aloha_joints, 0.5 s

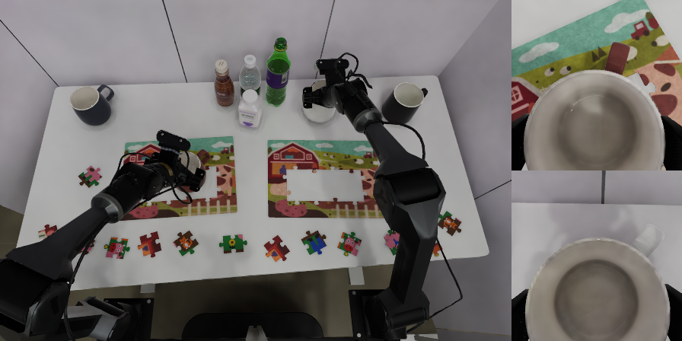R joints 10 125 -101 -10 37 13, 557 -213 75, 57 4 -82, 6 -100 -1, 86. L joints -23 88 -51 2 25 -2, 344 161 75, 47 -21 -86, -41 -91 1, 88. Camera 11 -3 848, 39 -2 -92, -3 -100 1
[-0.395, 1.535, -0.889, 0.036, 0.432, -0.041, 0.88, 0.181, 2.183, -1.771, -0.176, 0.646, 0.232, 0.86]

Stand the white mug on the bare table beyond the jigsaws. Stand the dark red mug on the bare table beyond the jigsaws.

[-0.401, 1.506, -0.987, 0.040, 0.528, -0.048, 0.72, 0.181, 2.183, -1.771, -0.176, 0.646, 0.232, 0.72]
